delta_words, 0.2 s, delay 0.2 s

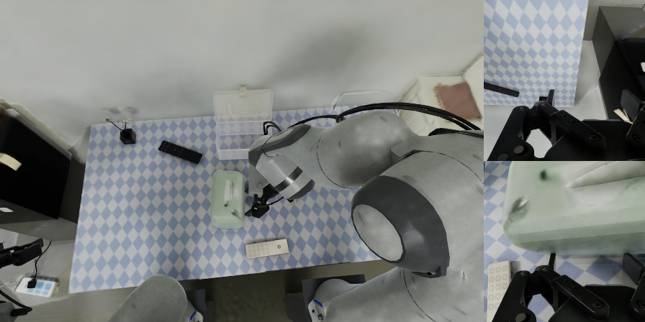R 17 924 260, -55 80 -22, 1 27 96, 87. L -524 684 92, -6 87 48, -99 0 -12, 88. Camera 950, 0 91 41, 100 0 0

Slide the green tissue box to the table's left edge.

R left 6 up 4 near 2 cw 2 tipright 1 close 1 L right 0 tipaway 0
